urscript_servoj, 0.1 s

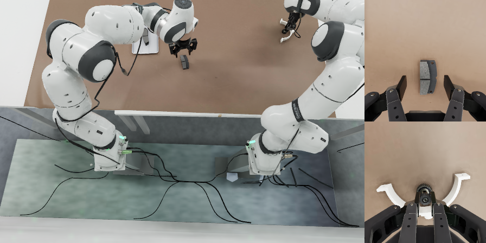R joints -30 30 19 -99 -13 128 -81, 648 -553 33, 0 0 -100, 97 -22 0, 20. L joints -28 15 -16 -118 6 133 -59, 449 32 47, 0 -1 -100, 25 -97 1, 68. Camera -230 24 1069, 29 0 -96, 3 -100 1
servoj([-0.5311, 0.5198, 0.3372, -1.7323, -0.2194, 2.2290, -1.4137]) # right
rq_move(197) # right
servoj([-0.4943, 0.2576, -0.2762, -2.0597, 0.1082, 2.3232, -1.0310]) # left
rq_move(57) # left

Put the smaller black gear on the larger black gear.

servoj([-0.5313, 0.5141, 0.3374, -1.7432, -0.2201, 2.2341, -1.4125]) # right
rq_move(255) # right
servoj([-0.4963, 0.2585, -0.2773, -2.0620, 0.1084, 2.3266, -1.0324]) # left
rq_move(56) # left
